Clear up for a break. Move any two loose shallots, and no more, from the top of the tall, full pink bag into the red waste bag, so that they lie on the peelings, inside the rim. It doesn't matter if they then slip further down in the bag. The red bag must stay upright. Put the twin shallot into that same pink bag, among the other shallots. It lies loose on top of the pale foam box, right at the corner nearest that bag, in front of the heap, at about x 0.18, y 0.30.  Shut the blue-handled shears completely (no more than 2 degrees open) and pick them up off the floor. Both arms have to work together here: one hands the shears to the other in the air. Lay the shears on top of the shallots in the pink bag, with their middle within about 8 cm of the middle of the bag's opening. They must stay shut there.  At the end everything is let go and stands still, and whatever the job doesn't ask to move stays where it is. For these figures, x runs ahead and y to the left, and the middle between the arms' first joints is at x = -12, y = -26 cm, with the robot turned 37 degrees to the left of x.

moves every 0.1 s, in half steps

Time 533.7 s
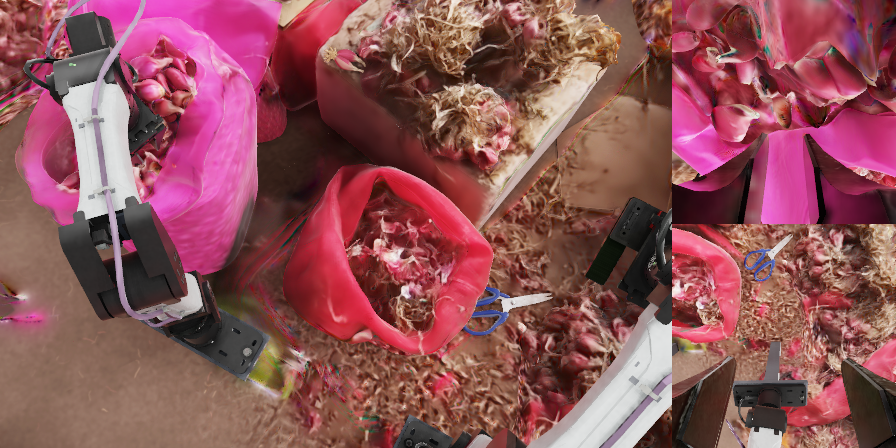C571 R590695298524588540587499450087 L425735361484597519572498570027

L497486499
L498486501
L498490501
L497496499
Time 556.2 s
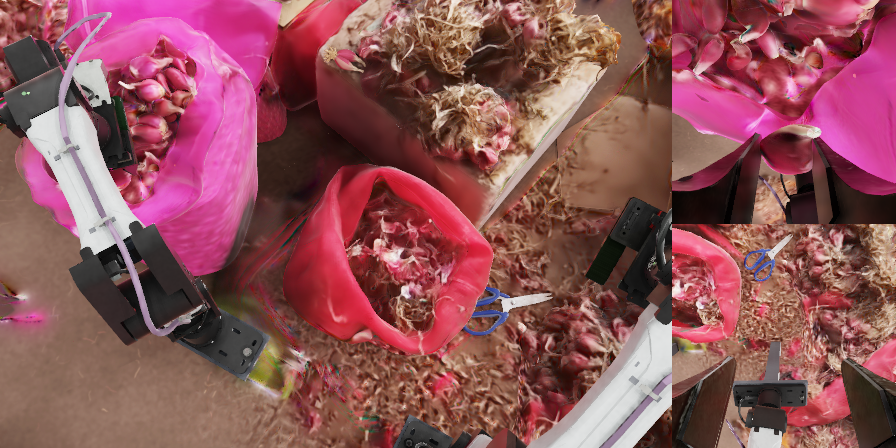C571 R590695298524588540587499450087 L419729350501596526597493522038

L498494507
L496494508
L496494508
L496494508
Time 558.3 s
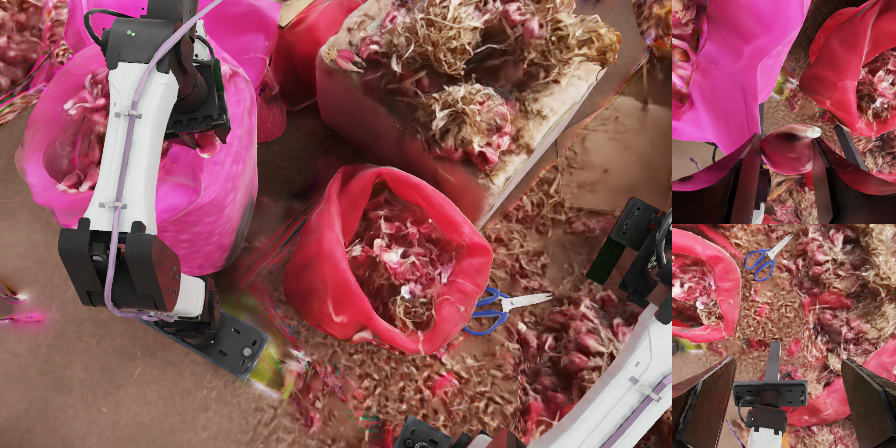C571 R590695298524588540587499450087 L453719358506598520598491515038

L557534489494496500500
L552536491497492499500
L554540490497492499500
L568550483
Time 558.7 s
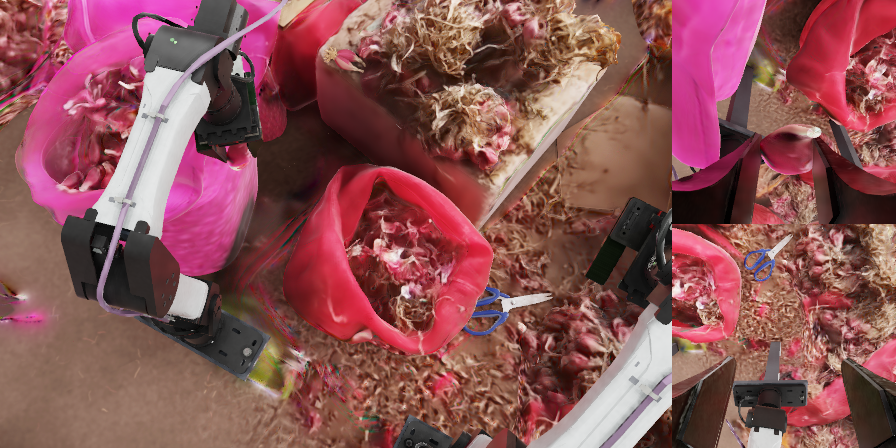C571 R590695298524588540587499450087 L465724354506599515599492513038

L553538488
L552538491501494497500
L556540490501494497500
L568548483
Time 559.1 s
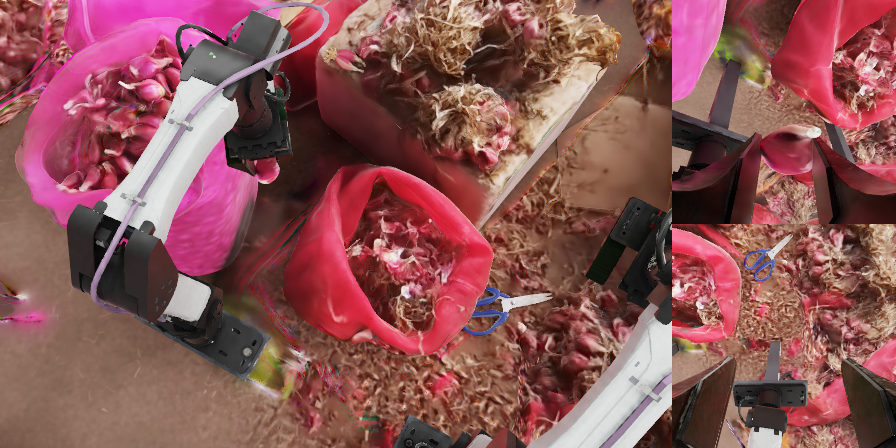C571 R590695298524588540587499450087 L475729350507599513599491512038

L555542488499496498500
L552544491497494499500
L556546491497492499500
L570554483497496499500
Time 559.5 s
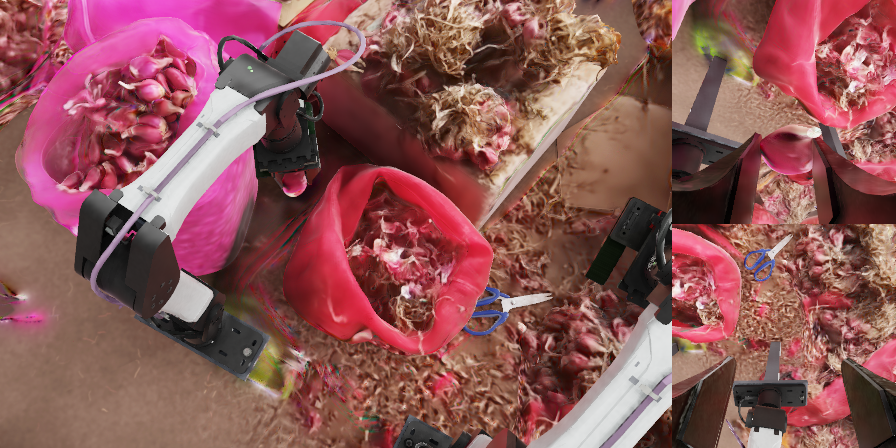C571 R590695298524588540587499450087 L485734347508599512599491511038

L554546486
L553544488499494498500
L557546489499494498500
L569554481497496499500
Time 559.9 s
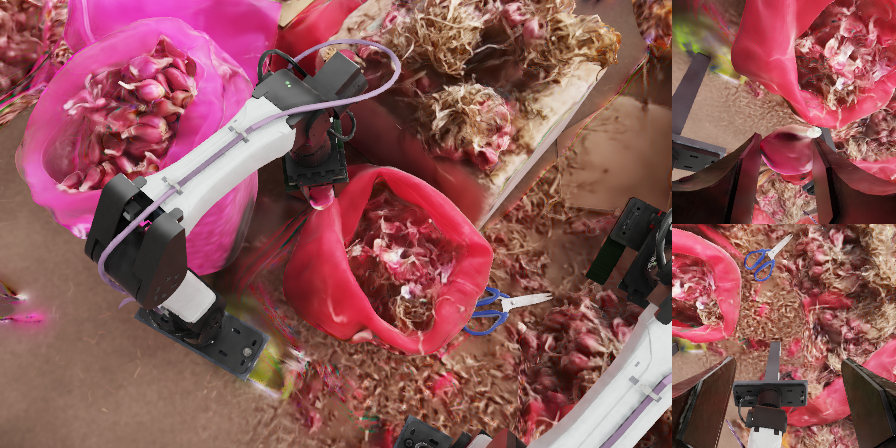C571 R590695298524588540587499450087 L493738345509599511599490511038

L554548486
L552546486497496499500
L557546487
L569552481497498499500
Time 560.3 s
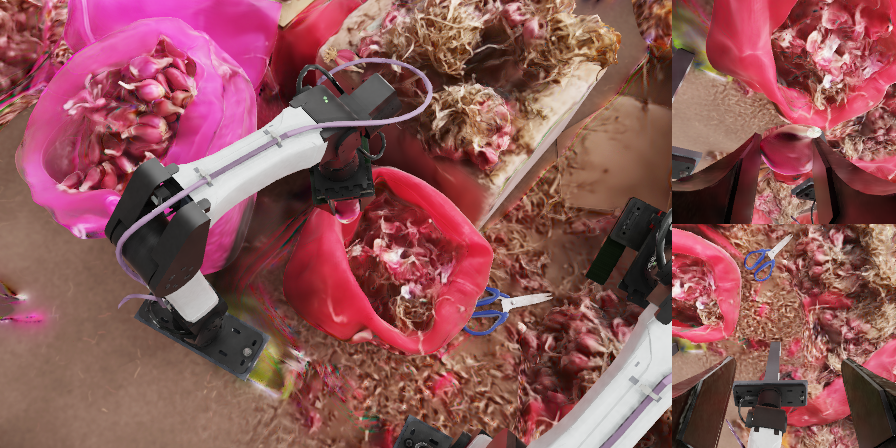C571 R590695298524588540587499450087 L505745340509599508599490509038

L556544485
L557542489497496497500
L564536491498496494500
L580540486498498494500
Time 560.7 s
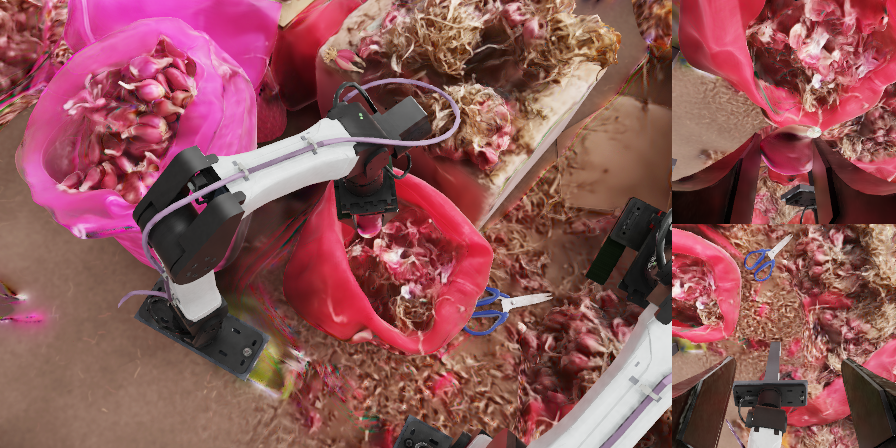C571 R590695298524588540587499450087 L513752337508600505599492509038

L568530488500498494500
L566536488499498492500
L564542489497498492500
L574554488497498492500
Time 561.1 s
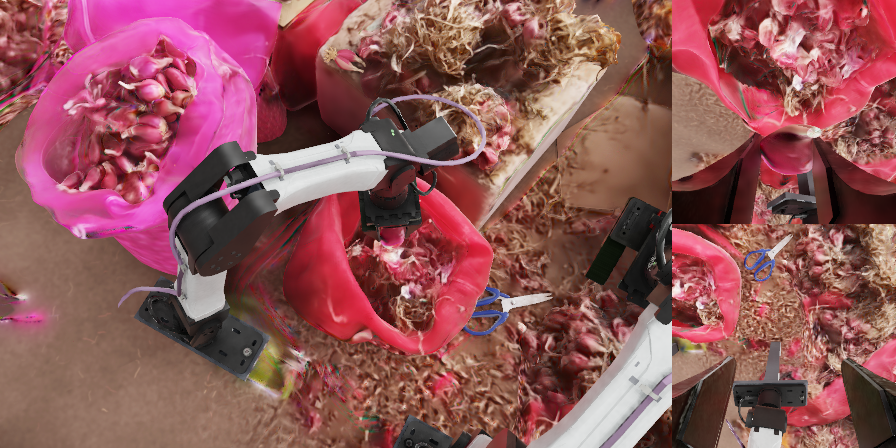C571 R590695298524588540587499450087 L523758334508600505599492508038

L559544488497500492500
L554550490497498492500
L552556493499498492500
L556572491499498492500
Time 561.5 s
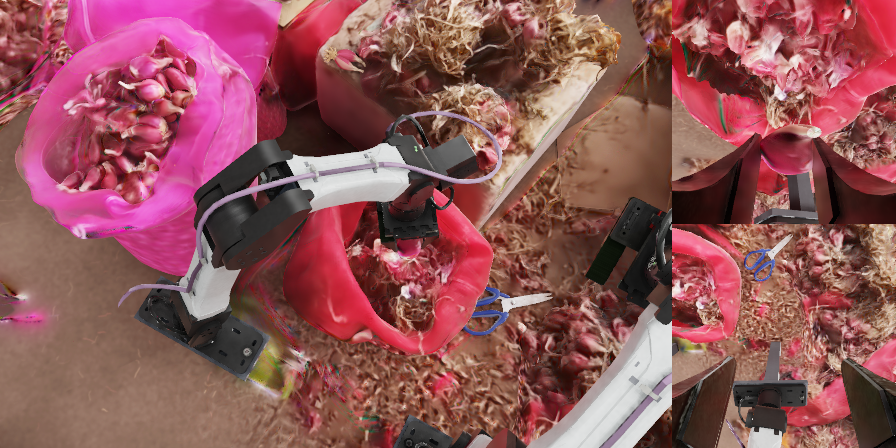C571 R590695298524588540587499450087 L530767332508600504599491507038

L545560491497498492500
L539560495499498492500
L533558497499498492500
L528564497500498494500
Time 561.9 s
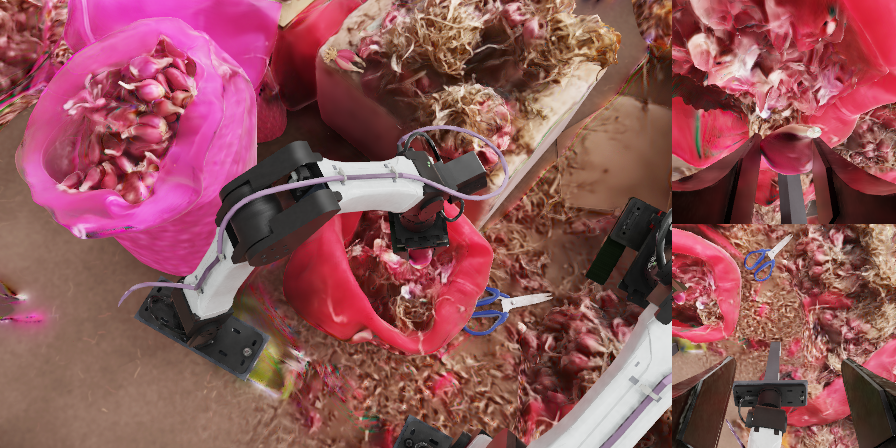C571 R590695298524588540587499450087 L535776331510599505599490508038

L520564491
L514556491
L506544494
L500540494
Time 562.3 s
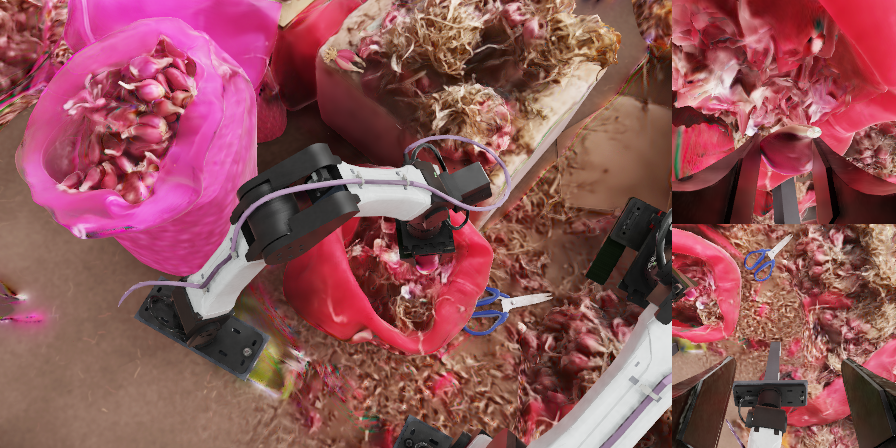C571 R590695298524588540587499450087 L538782331512599505599488508038

L494540494
L489540491
L486536490
L488536489
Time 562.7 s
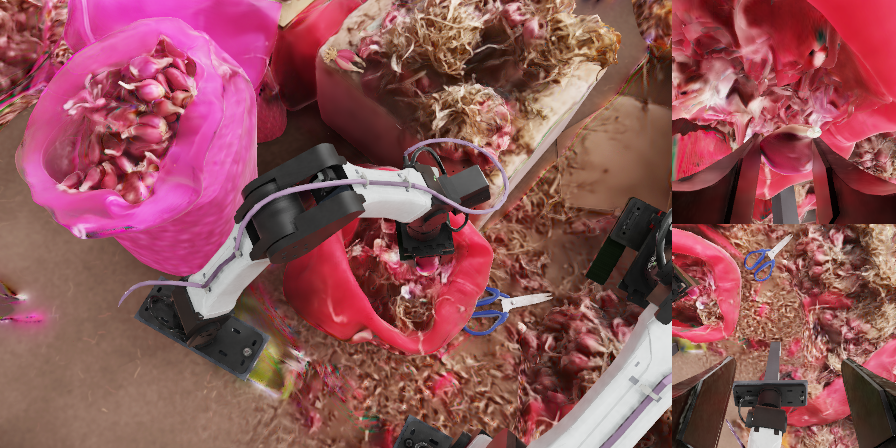C571 R590695298524588540587499450087 L539784331512599505599487508038

L489536491
L489536491
L486534490495500504500
L483528489495500504500
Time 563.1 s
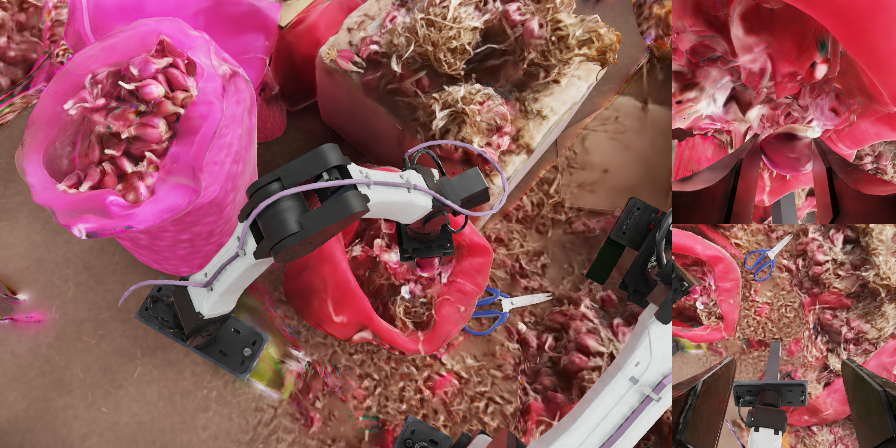C571 R590695298524588540587499450087 L539786331512599505599487508038

L483524489
L486522490
L486524490
L483524489
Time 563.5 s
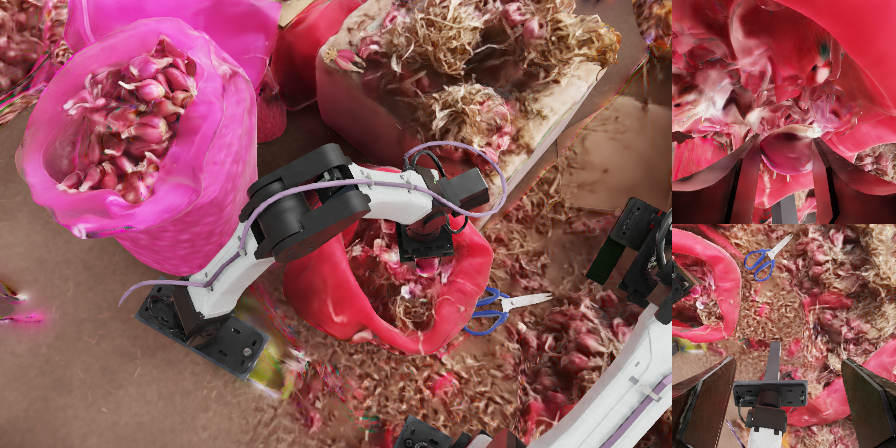C571 R590695298524588540587499450087 L539787331512599505599487508038

L486520490
L489514493496500501516
L492512494496500501516
L492512494496500501512
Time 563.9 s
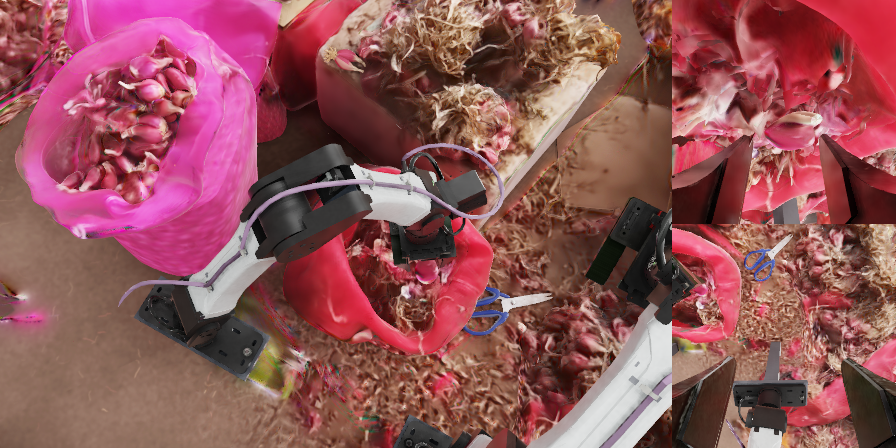C571 R590695298524588540587499450087 L538788330512599505599488508052

L492508496
L492508496
L492506496
L494506496
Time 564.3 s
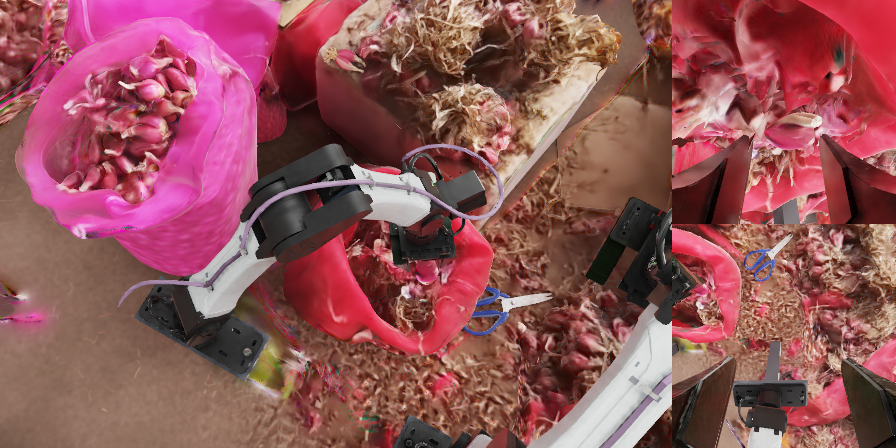C571 R590695298524588540587499450087 L538789330512599505599487508053

L492506496
L492504496
L493504498
L495504497
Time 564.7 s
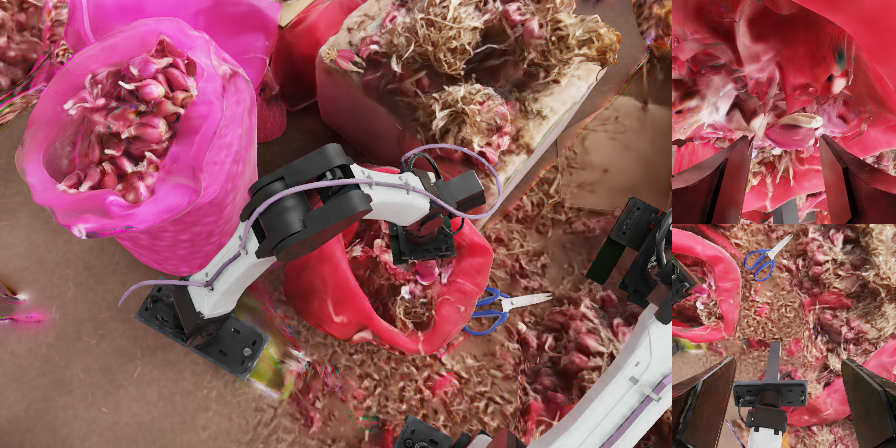C571 R590695298524588540587499450087 L538789330513599504599487509053

L495504497
L495504497
L495504497
L495504497
L495504497
L495504497
L495504497
L495502497
L495502497
L495502497
L489456499501516502500
L484408501502532499500
L469366508504546499500
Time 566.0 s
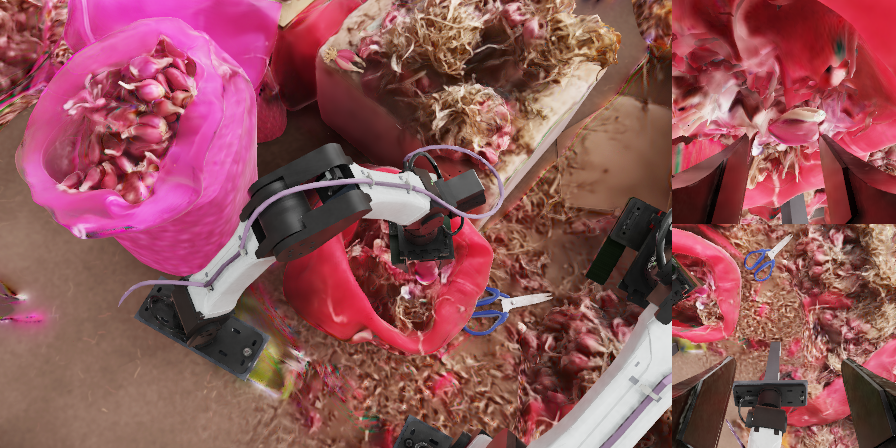C571 R590695298524588540587499450087 L535788329510600501600490501053

L459328516506554494500
L488342527511540483500
L481340542513538477500
L458350546514538478500
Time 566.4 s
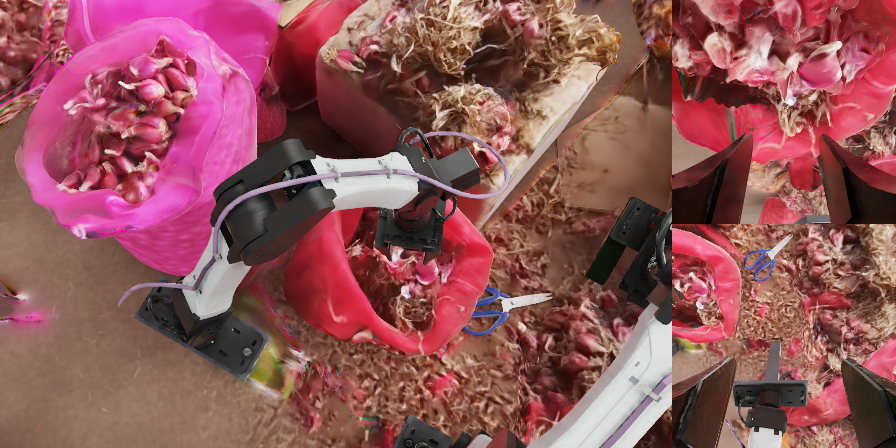C571 R590695298524588540587499450087 L528772330509600498598490481053

L440364548514534480496
L434378548516530480500
L429396539515526482500
L448422528513522487500
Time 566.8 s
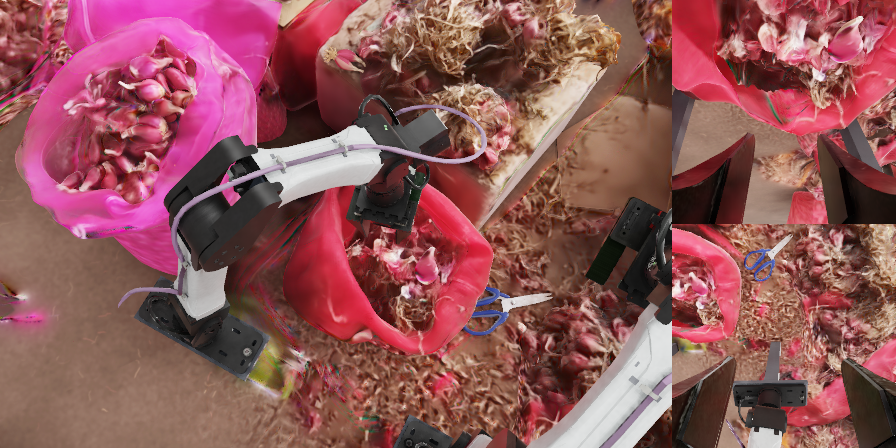C571 R590695298524588540587499450087 L517759335513599498595487470050

L449426530514518487500
L448424533516516484500
L434416537517514482500
L451420536519512481500
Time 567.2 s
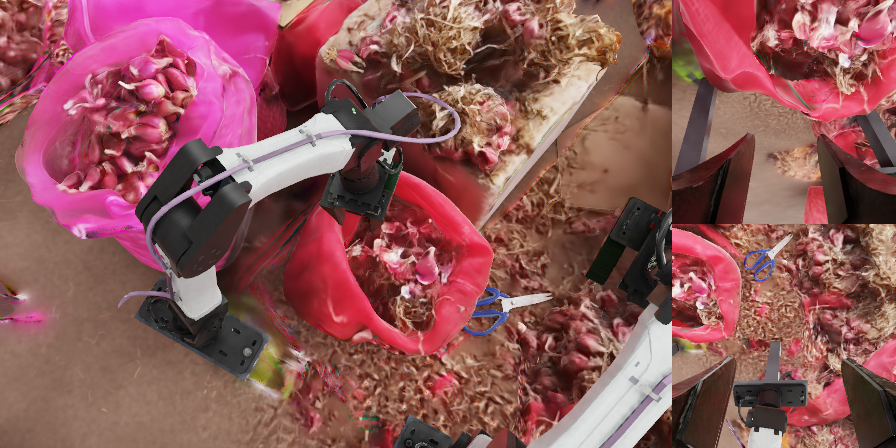C571 R590695298524588540587499450087 L507754339514599498593486466050

L450424534520512483494
L445426531518512485494
L433424533518512485495
L446430533521508487500
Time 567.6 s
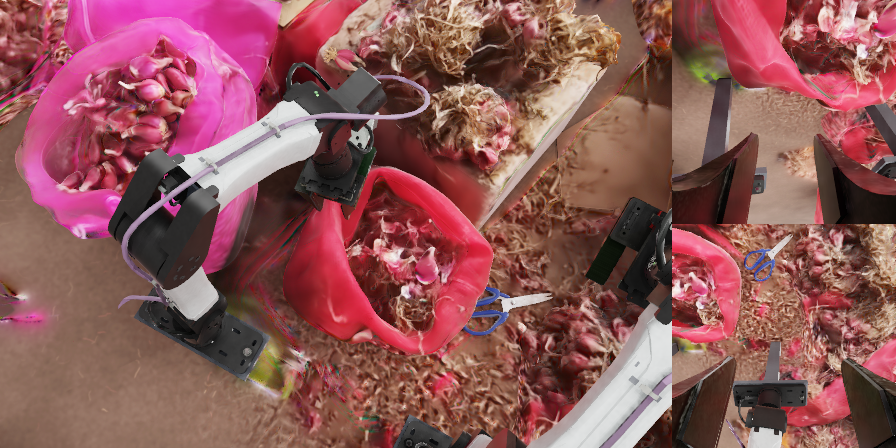C571 R590695298524588540587499450087 L497749343516599500592485463044

L444428529521508487500
L440430529521508489500
L429426533521508489500
L443432530521506489500
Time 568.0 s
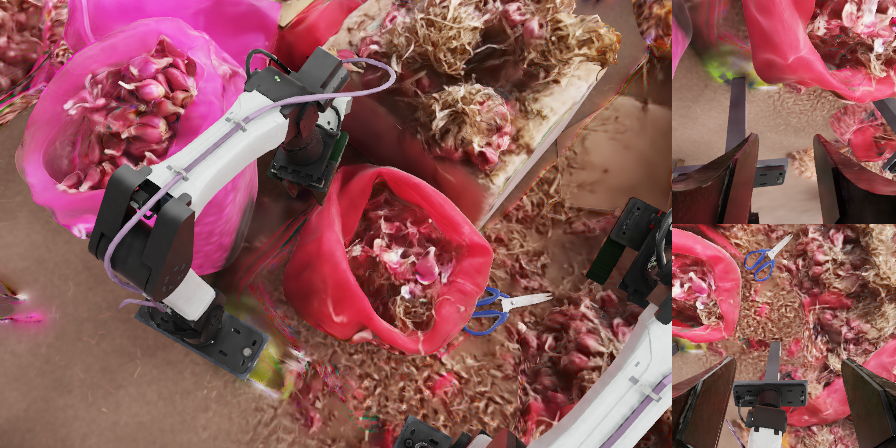C571 R590695298524588540587499450087 L489744346518598501591484462043

L444430527524508490494
L441426531526508489494
L431418538528504488500
L445422538528504488500
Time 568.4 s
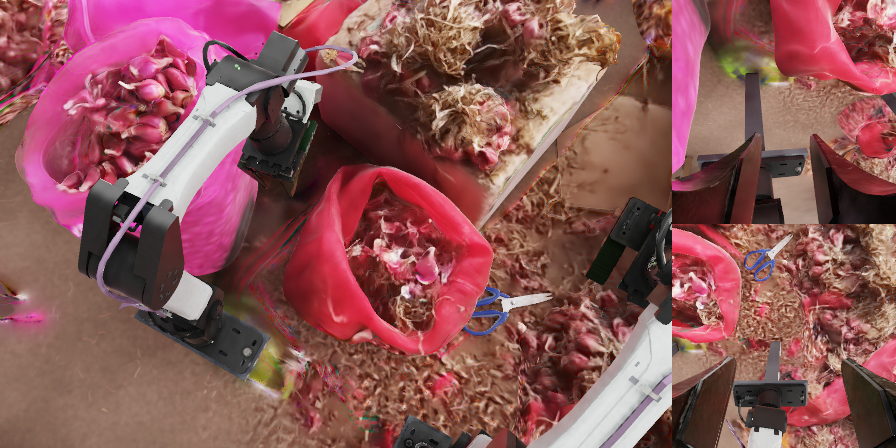C571 R590695298524588540587499450087 L476740349518598503592484463038

L449420536530506490500
L445418536531506492500
L431412538533504493500
L443418536533502493500
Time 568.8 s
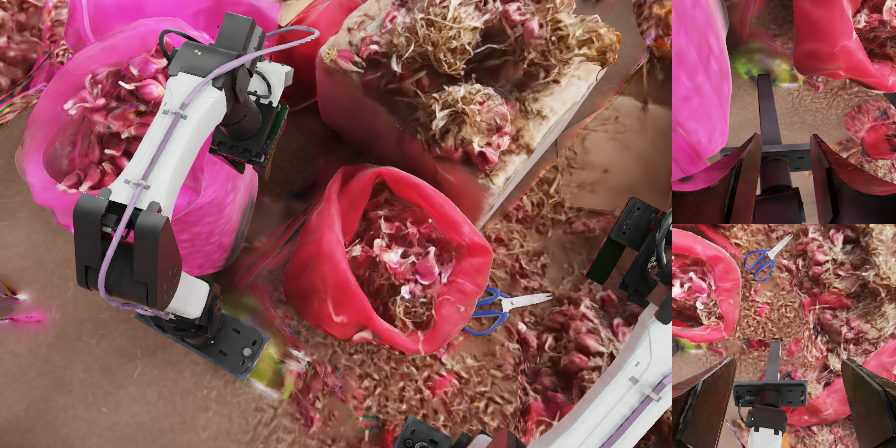C571 R590695298524588540587499450087 L468735353520598506592484464038

L441422531532504495494
L435426526533504497494
L423424528534502499500
L437428526534502499500
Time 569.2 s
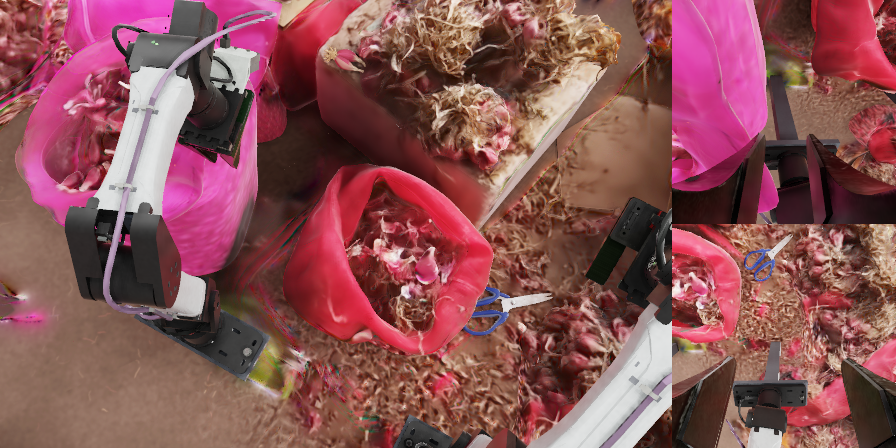C571 R590695298524588540587499450087 L456731356520597510593485466033

L437430521534504501500
L431434519535504503500
L416432520535502505500
L432436519536502507500
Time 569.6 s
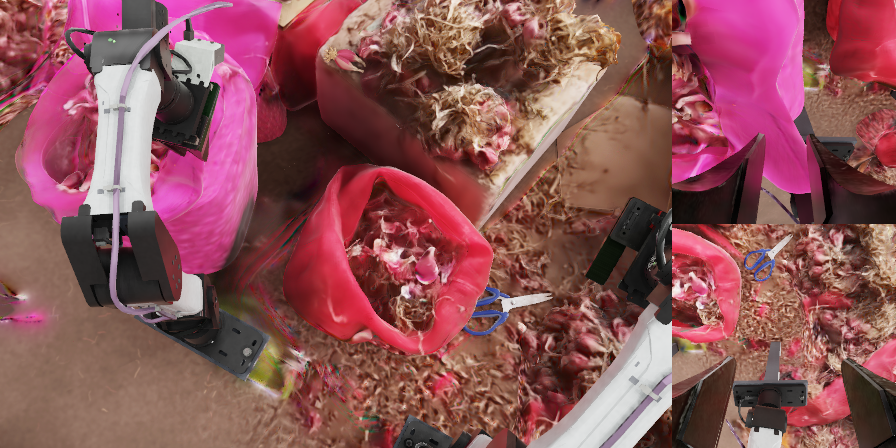C571 R590695298524588540587499450087 L445728358519597515594486469033

L434440516537504509500
L429444514535504509500
L412444513535502511500
L427444514534502514500
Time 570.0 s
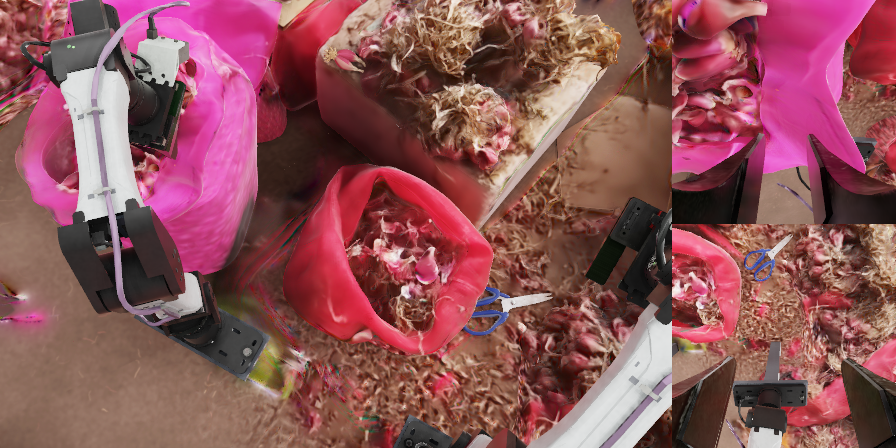C571 R590695298524588540587499450087 L433727358518596520595488471033

L429448514535506516500
L424452513533506516500
L407454512534502518500
L423454516532502519500
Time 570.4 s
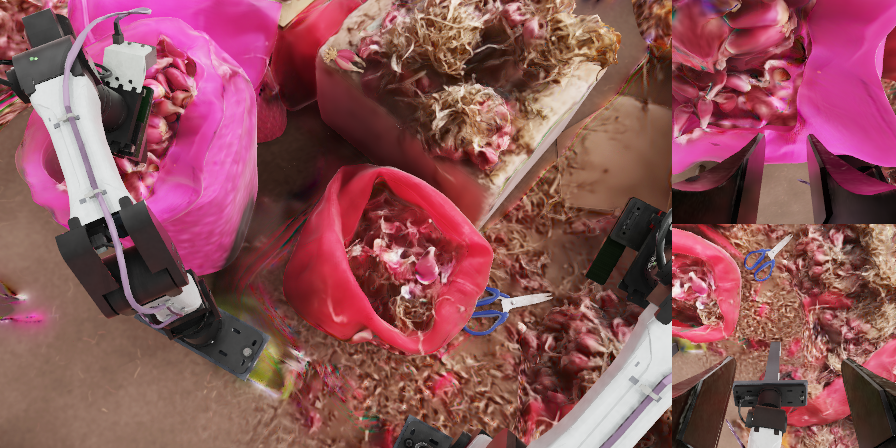C571 R590695298524588540587499450087 L422727355515596523596491473033

L422456520532506521500
L413456525533508523500
L403458526534506524500
L412458528532506525500
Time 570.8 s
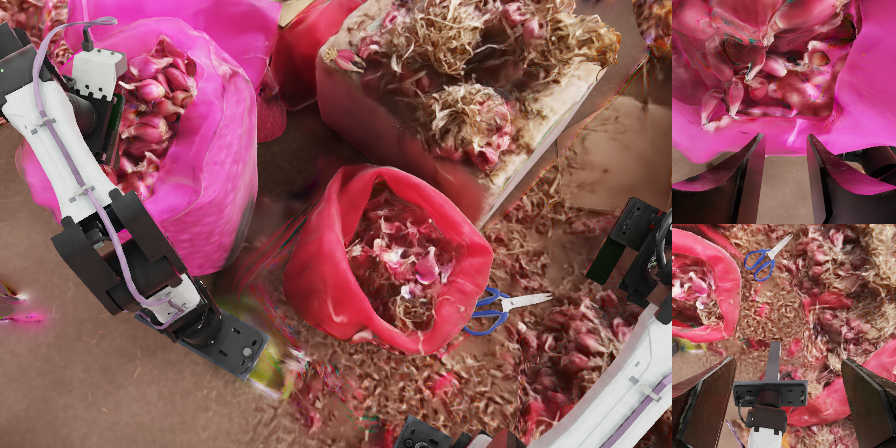C571 R590695298524588540587499450087 L413728354514596526596494473033

L434468535529510524500
L451476542529510522500
L457482542529508522500
L460484539526506521500
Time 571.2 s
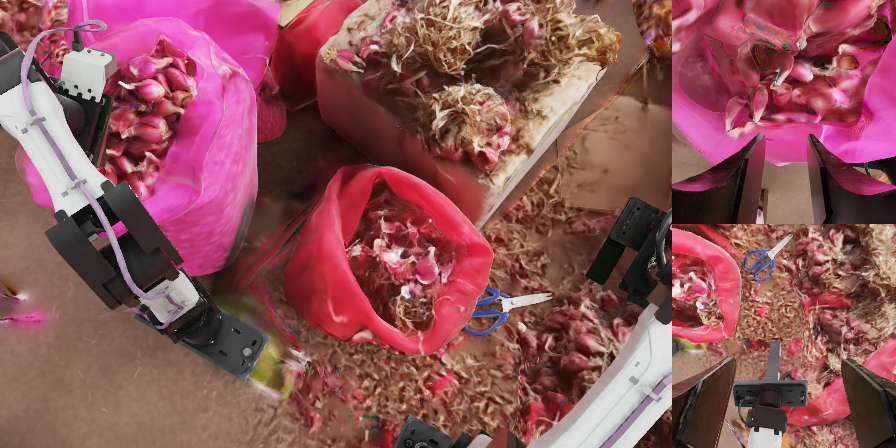C571 R590695298524588540587499450087 L407730356511595529595498469033

L465486533523504518500
L467482532523504518500
L468482530520504516500
L469482527520502516500
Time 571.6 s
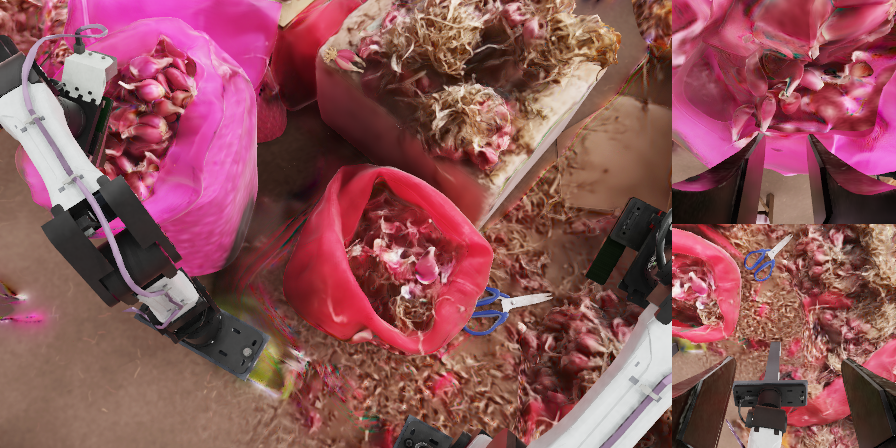C571 R590695298524588540587499450087 L406733358511595530594499467033

L469482527520502516500
L470480525520502516500
L470472525520502516500
L472468524520500516500
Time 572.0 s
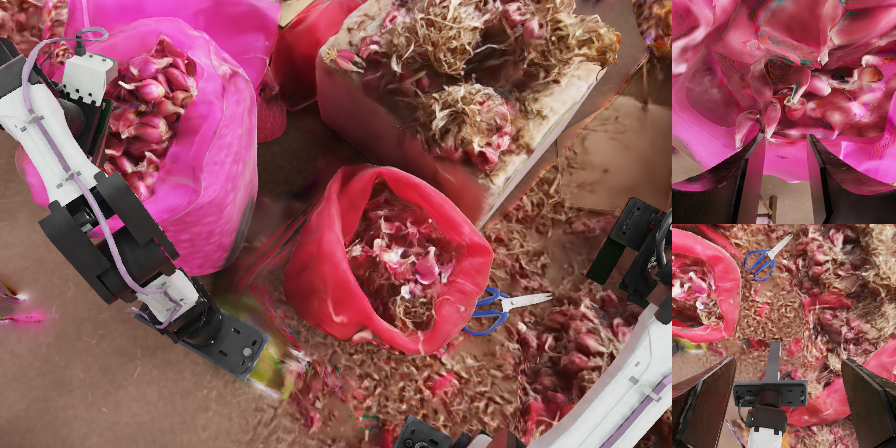C571 R590695298524588540587499450087 L405736358511595530594500467033

L476466523520500514500
L477466520520500514500
L477466520520500514500
L479466520520500514500
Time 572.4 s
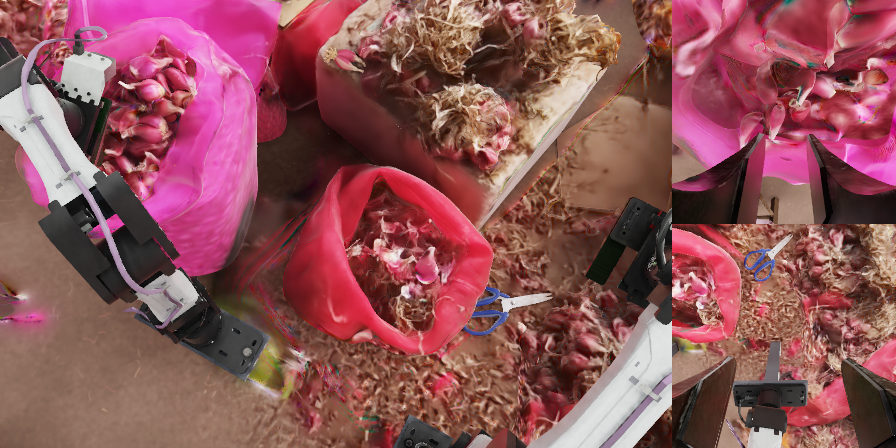C571 R590695298524588540587499450087 L404735359509594532594502467033

L482466517517500513500
L489468512514500510500
L492472507511500509500
L496480506506500506500
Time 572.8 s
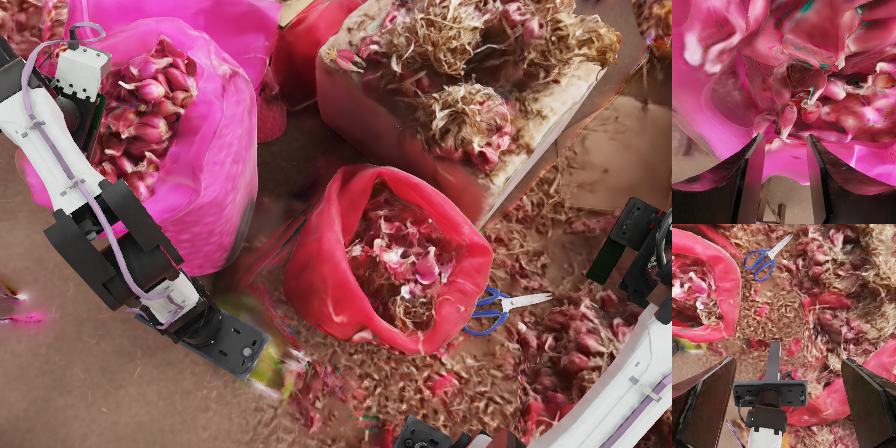C571 R590695298524588540587499450087 L402733361506593537594507467033

L497490503
L497496503
L497496503
L499496503
L499496503
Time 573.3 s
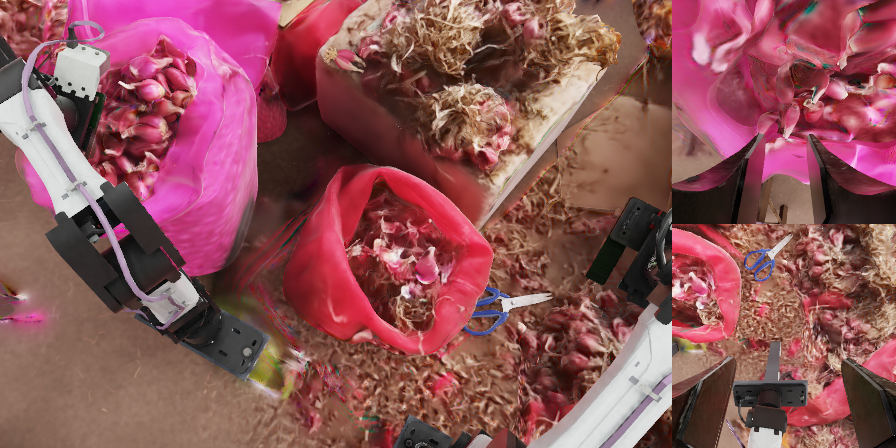C571 R590695298524588540587499450087 L402732361505592538594509467033

hold
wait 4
L497522505
L498542511
L499542511
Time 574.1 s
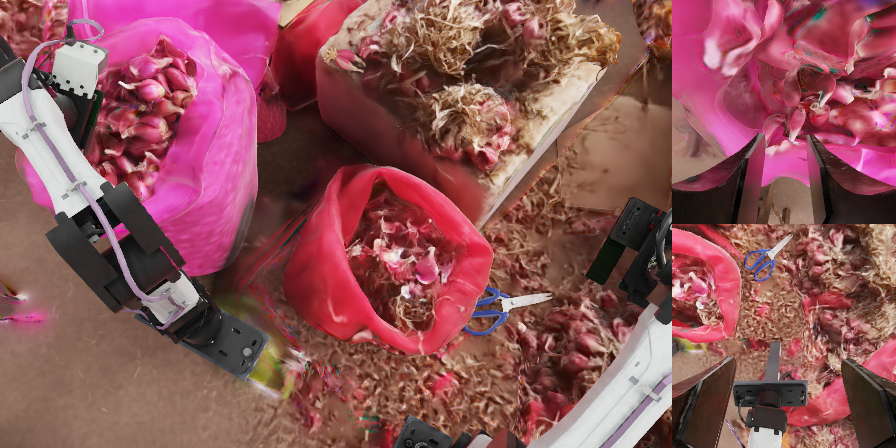C571 R590695298524588540587499450087 L401732362503591540594511467033

L503558509
L506560511494500496500
L506564511494500496500
L504556507494498496500
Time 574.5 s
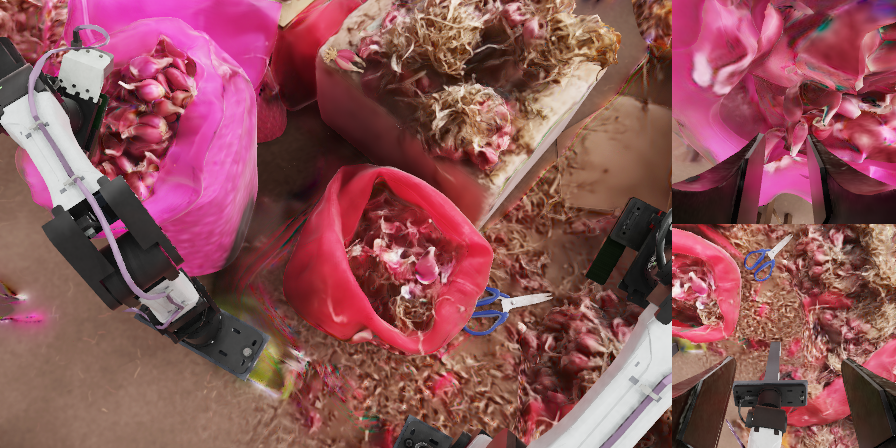C571 R590695298524588540587499450087 L401737364503591541594511467033

L506548506494498496500
L506544506494498496500
L508546506494498496500
L509546501492498494500
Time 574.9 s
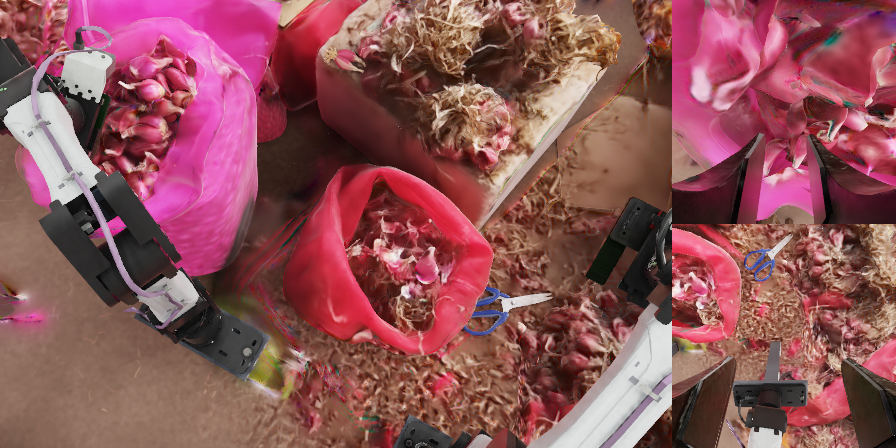C571 R590695298524588540587499450087 L400739366503591542594512467033

L509546501492498494500
L509544501492498496500
L510544499492498496500
L511544496492498494500
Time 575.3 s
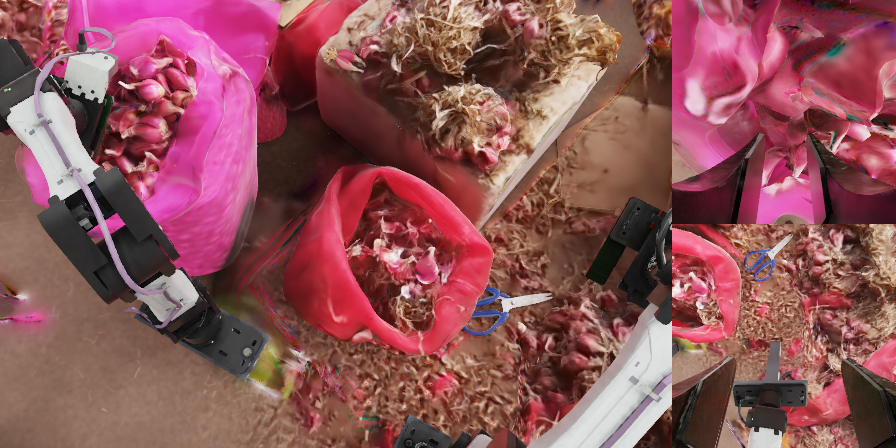C571 R590695298524588540587499450087 L400742367503591542594512467033

L509538497492498494500
L509536495492498494500
L511534494492500494500
L511534494492500494500
L511534494492500494500
L511534494492500494500
L511534494492500494500
L509532495492500496500
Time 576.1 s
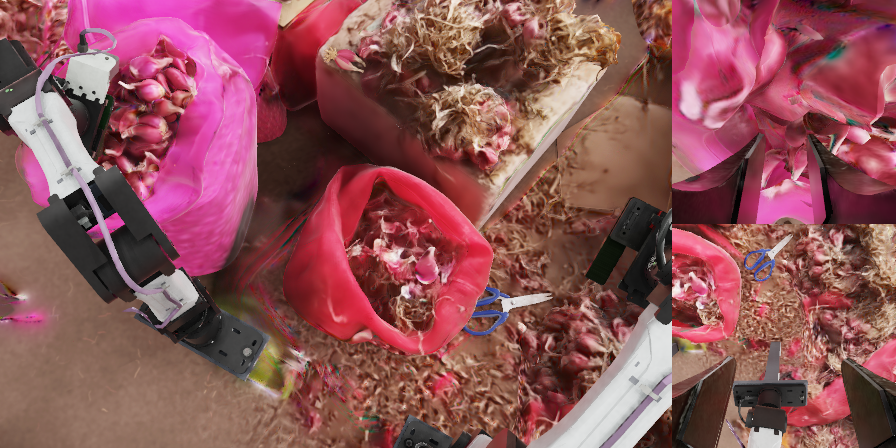C571 R590695298524588540587499450087 L401743367503591541594512467033

L507530496492500496500
L508518497
L512514498498500494500
L516508497499502492500
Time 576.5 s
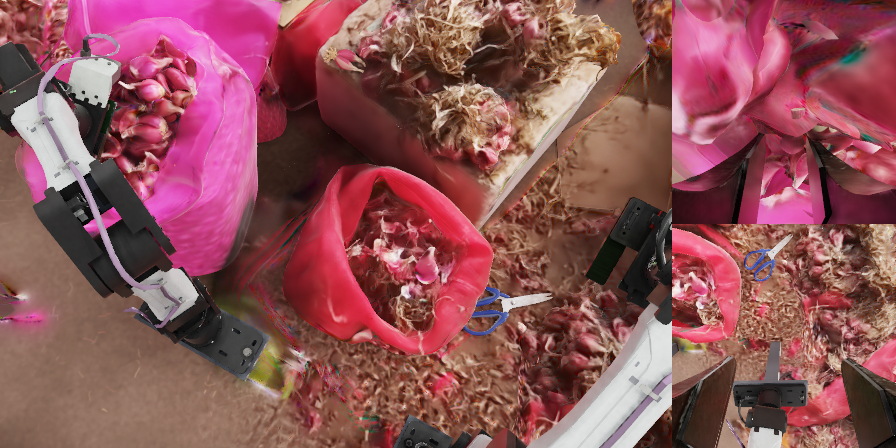C571 R590695298524588540587499450087 L400746366501592538594512468032

L515500499500502494500
L515498499500502494500
L515498499500502494500
L513498500500502494500
L511498501
L511498501
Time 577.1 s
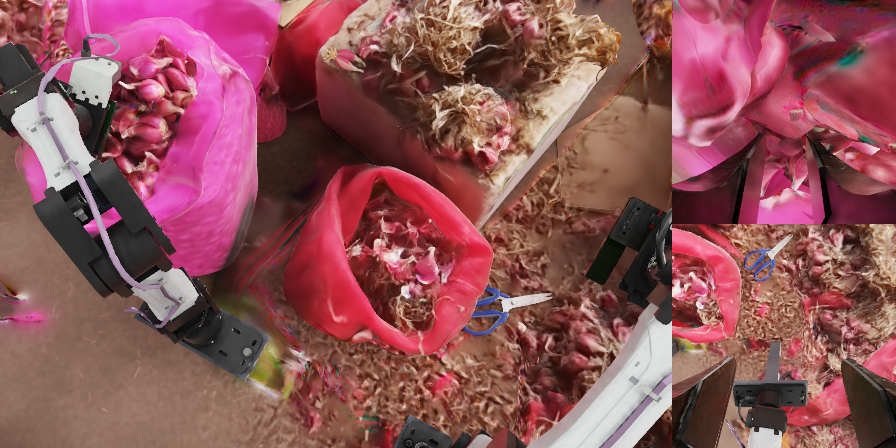C571 R590695298524588540587499450087 L400746367502592538594512468032

L510498499
L508498499
L508498499
L508498497
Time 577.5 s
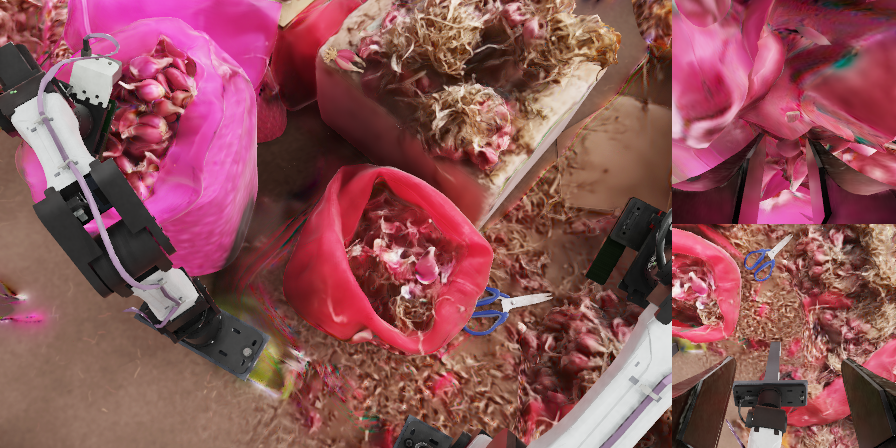C571 R590695298524588540587499450087 L400746367503592539594511468032

L506498498
L503498497
hold
L487496498500498506500
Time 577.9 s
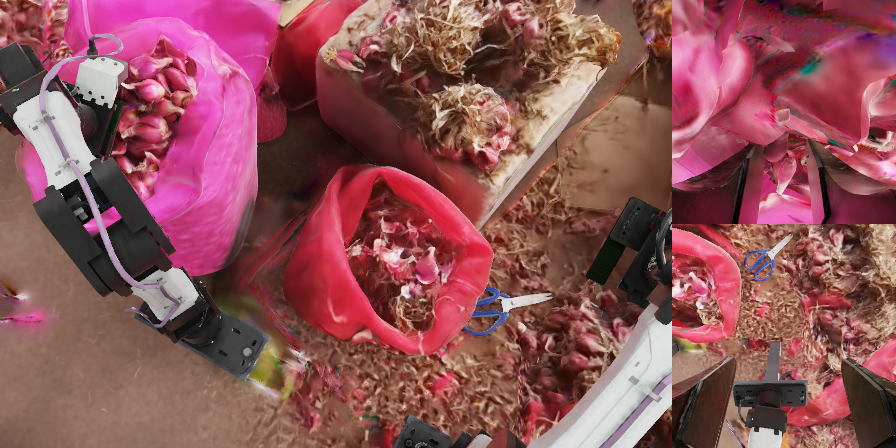C571 R590695298524588540587499450087 L404747366508592537594505466032

L479494501503496509500
L478494503503496509500
L478494503503496509500
L480494503503496509494
L479494501503496509494
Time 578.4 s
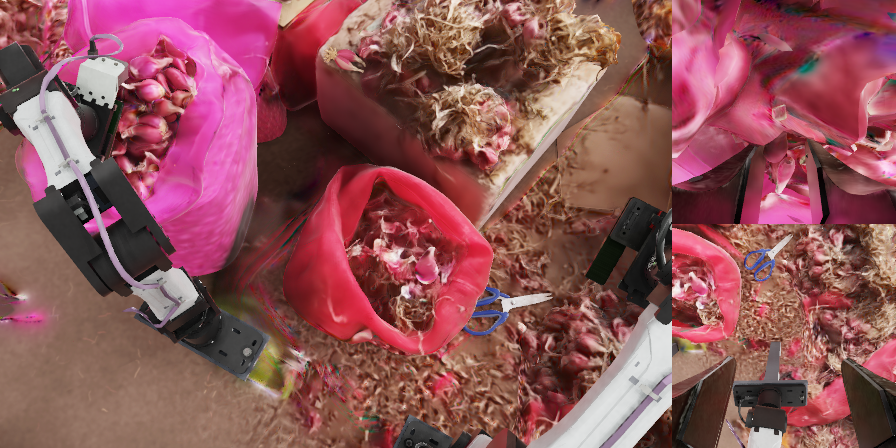C571 R590695298524588540587499450087 L404747366508592537594505466030

L482496502503496508488
L486496503502498506488
L490496501502498506488
L494496500501498504490
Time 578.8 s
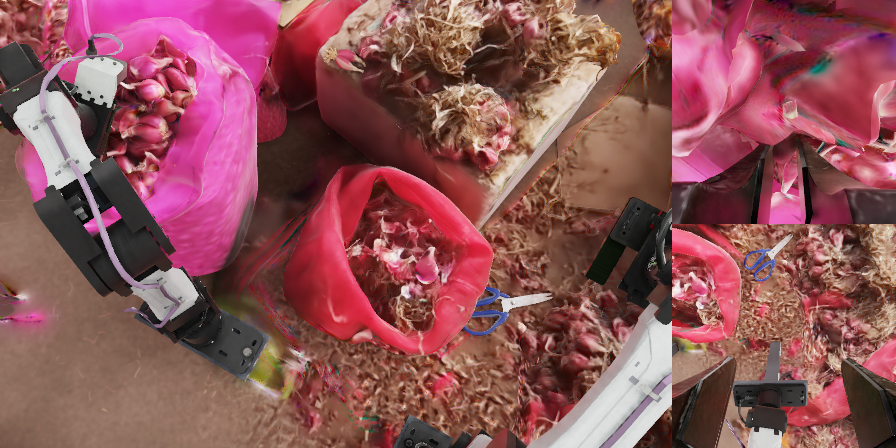C571 R590695298524588540587499450087 L403747367506592538594508466017

L494496500501498504491
L496496499501500502494
L496496499501500502494
L496496501503500501504
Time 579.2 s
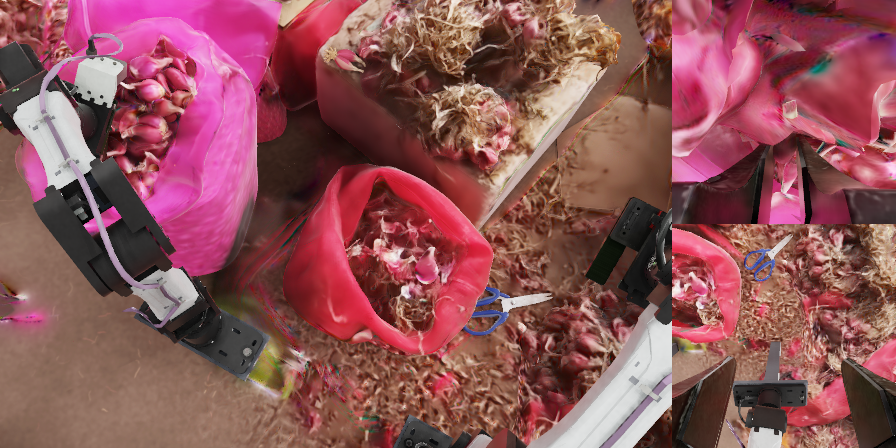C571 R590695298524588540587499450087 L403747367506592538594508466016

L496496501
L496496501
L496496501
L496496499
L496498499
L496498499
L496498501
L498498501
hold
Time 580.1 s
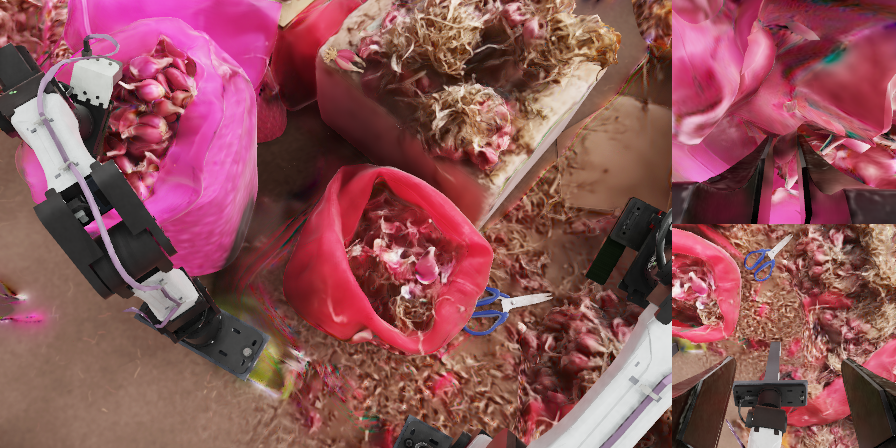C571 R590695298524588540587499450087 L401746366504592539594509468017

L505502503
L507504502
L507504502
L505472490
L505442477
L522406478496494495500
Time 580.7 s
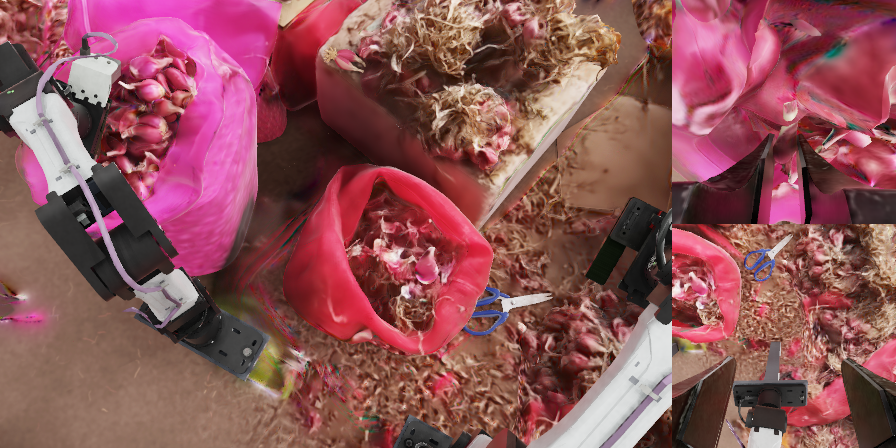C571 R590695298524588540587499450087 L401744366504592539594510467017

L539378478492486490500
L580384481485482480500
L618404479478480472500
L635446469473482469500
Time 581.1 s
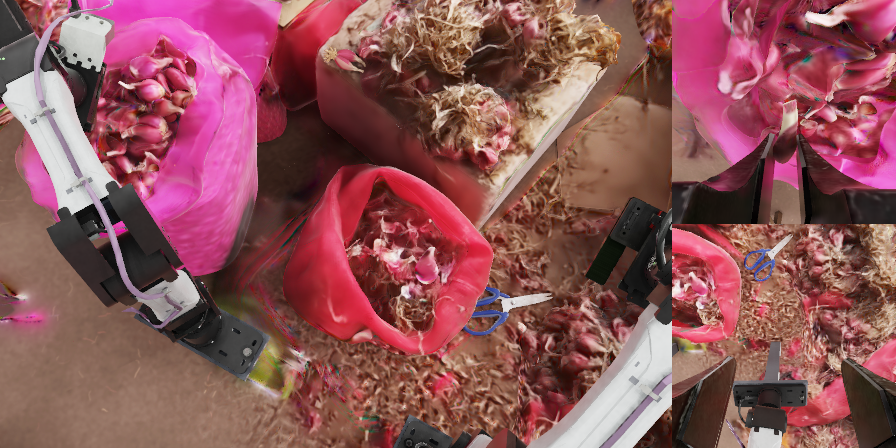C571 R590695298524588540587499450087 L408723369503591542595510472017

L629472458471482472500
L617484454473482475500
L584486461477484482500
L581486464480488486500
